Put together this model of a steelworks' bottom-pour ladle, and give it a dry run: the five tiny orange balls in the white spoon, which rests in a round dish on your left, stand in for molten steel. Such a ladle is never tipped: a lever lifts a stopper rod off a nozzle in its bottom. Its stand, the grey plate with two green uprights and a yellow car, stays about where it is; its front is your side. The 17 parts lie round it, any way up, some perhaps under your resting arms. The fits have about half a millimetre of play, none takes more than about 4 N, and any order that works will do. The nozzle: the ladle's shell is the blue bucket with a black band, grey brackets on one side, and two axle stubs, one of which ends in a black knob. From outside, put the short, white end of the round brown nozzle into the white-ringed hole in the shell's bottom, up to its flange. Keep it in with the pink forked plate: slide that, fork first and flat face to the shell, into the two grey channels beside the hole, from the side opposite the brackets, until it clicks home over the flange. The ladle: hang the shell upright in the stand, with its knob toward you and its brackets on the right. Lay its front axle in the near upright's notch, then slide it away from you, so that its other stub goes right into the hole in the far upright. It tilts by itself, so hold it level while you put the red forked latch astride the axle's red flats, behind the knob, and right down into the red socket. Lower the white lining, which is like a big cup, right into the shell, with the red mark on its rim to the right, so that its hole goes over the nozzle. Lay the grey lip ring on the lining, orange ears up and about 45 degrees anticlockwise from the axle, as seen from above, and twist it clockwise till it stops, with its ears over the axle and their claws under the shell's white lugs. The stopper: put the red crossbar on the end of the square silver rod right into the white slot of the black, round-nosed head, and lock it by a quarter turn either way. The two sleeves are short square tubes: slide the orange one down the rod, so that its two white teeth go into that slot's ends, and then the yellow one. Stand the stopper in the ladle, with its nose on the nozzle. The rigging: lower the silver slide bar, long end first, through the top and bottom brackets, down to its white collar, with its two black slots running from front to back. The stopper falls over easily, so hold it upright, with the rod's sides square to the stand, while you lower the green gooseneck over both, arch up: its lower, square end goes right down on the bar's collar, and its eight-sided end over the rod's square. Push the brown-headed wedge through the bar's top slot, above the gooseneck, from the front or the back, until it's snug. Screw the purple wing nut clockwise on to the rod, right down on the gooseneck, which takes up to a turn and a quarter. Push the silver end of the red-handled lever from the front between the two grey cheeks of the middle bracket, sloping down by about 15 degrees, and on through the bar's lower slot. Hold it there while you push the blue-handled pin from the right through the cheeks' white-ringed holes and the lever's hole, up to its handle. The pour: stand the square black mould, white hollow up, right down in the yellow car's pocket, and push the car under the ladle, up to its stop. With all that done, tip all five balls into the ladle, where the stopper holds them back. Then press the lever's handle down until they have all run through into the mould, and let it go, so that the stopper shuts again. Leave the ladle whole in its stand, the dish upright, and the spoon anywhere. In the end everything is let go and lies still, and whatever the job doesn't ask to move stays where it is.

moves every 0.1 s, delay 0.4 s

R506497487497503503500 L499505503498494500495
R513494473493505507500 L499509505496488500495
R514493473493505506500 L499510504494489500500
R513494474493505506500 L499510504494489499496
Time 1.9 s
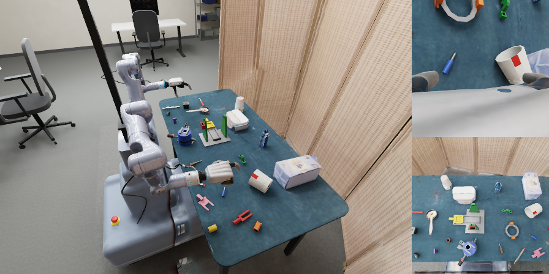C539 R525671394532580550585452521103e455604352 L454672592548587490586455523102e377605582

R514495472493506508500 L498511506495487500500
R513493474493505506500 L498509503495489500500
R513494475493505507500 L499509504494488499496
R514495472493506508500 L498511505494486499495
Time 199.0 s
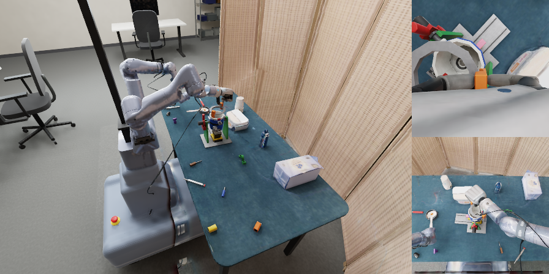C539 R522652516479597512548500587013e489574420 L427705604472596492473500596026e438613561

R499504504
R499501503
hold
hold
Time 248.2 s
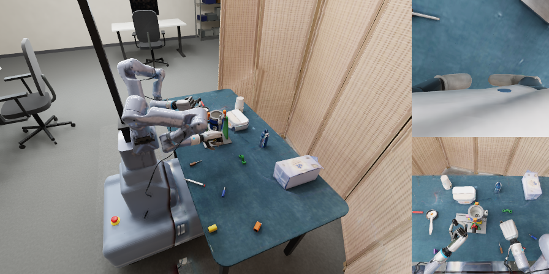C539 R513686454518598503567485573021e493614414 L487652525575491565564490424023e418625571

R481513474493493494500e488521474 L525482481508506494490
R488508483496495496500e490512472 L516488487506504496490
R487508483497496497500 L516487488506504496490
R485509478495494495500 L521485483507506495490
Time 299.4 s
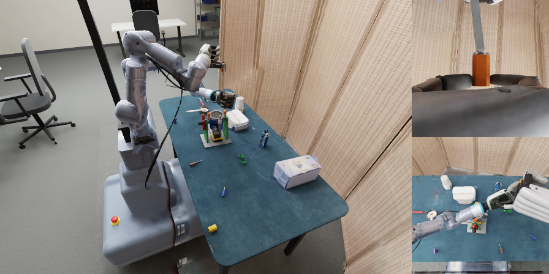C539 R519573470582552525467506594019e447538417 L519608464464444425591497459023e452595544

R500506498
R499504499
R499502500
R499501500
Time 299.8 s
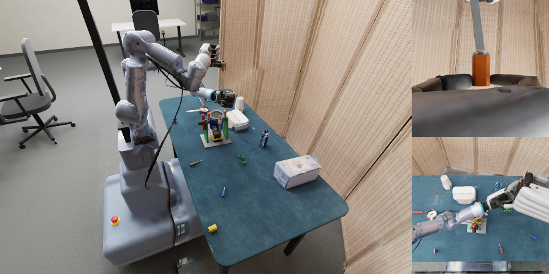C539 R519572470582551526467505594019e447538417 L519607465464443426591496459023e452595544

R499500499 L500502499
R498501499499502500490 L500503500501499501490
R498502499500503500490 L500503500501497501490
R499503499500505500490 L500503500501495501490
R500503499500506499490 L500502500500494502490
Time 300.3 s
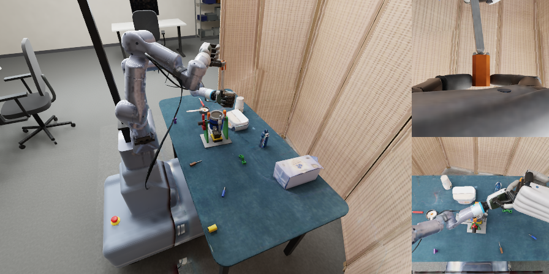C539 R519572470582552526467505594019e446538417 L519607465464443426591495459023e452595544

R500503499499501500490 L500502501500499502490
R501504499499496502490 L500502501500504501490
R501505499500492502490 L501502500501508498490
R500505500500490503490 L500502499501510497490
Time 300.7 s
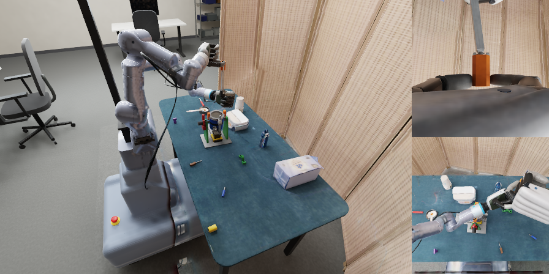C539 R519572470583551522472506596019e444537418 L519607464467444424593495464023e452595545

R498505500499491503490 L499502499502508497490
R497505500499493502490 L498502499501506498490
R497505499499500501490 L499501499500500499490
R497504498499505500490 L500502499501495500490
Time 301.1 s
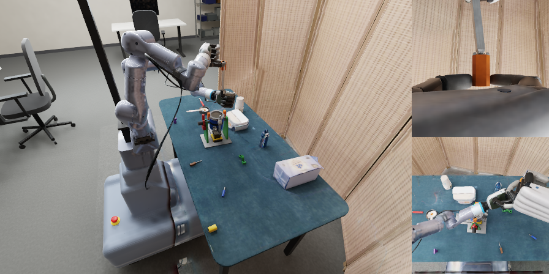C539 R519572470582551527466505594019e447538417 L520607465463442427590496457023e452596544

R498504498499508500490 L501500501500492502490
R500504498500510500490 L501500502499490503490
R501504499500507500490 L501500502499492503490
R501505499499504500490 L501500501499496503490
